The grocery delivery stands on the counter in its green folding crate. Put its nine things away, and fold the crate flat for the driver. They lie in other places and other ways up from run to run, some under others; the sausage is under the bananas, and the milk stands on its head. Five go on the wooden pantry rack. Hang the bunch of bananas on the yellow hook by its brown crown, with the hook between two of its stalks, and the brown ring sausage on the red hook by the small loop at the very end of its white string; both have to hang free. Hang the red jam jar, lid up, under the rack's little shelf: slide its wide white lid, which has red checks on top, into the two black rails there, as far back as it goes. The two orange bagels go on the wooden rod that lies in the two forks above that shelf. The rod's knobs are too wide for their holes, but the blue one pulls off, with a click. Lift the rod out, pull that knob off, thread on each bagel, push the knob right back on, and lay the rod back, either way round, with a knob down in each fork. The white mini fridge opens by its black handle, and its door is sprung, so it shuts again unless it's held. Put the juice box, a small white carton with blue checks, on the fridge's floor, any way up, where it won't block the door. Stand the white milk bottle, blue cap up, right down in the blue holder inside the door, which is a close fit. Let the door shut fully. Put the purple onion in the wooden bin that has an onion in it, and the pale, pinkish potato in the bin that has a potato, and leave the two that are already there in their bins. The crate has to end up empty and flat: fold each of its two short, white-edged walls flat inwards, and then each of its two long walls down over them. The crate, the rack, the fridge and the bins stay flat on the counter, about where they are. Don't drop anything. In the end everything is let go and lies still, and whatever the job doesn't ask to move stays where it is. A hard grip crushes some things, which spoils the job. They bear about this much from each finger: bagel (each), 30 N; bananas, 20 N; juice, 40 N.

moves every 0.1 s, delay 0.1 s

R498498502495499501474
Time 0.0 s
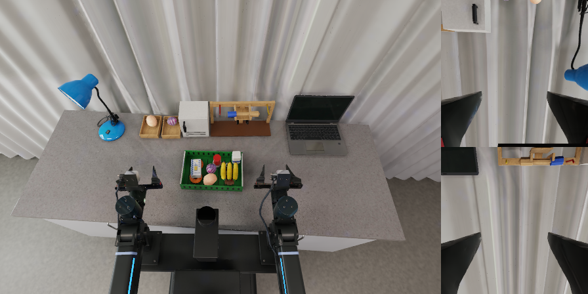C559 R549698350503507600400500503084 L422702352498510599400504498084

R495496504490498502474
R490492511481496503485
R485492517473495504500
R482496525468495504500
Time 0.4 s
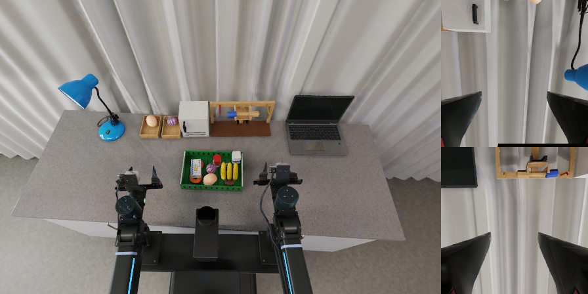C559 R547696353500525597400499500059 L422702352498510599400504498084

R480503530467495504500
R477514535466496503500
R475520537466497502500
R474531538466498500500
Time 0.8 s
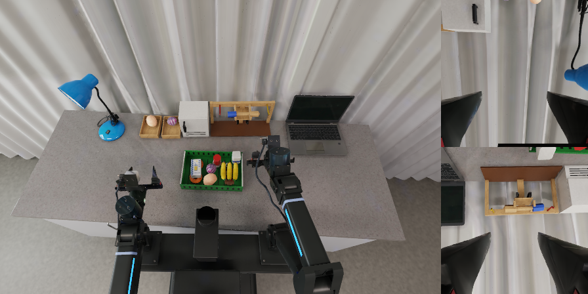C559 R539697367494564576400495496059 L422702352498510599400504498084

R474539538466498499500
R472552534466498498500
R471559530466499498500
R471570521466499496500
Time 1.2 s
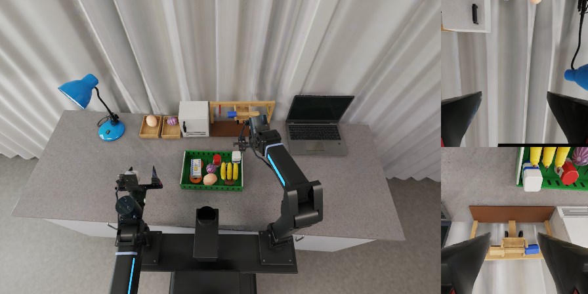C559 R529713383494591542400496495059 L422702352498510599400504498084

R472576514466500495500
R479563504473500495500
R487546497480501496500
R495521496490501498500
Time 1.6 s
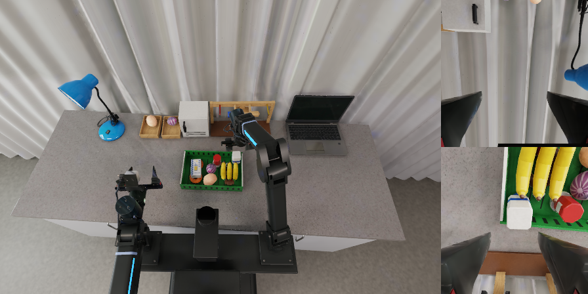C559 R519739389500600506400500494059 L422702352498510599400504498084

R498509496495501499500
R499503497
R500503497
R500504496
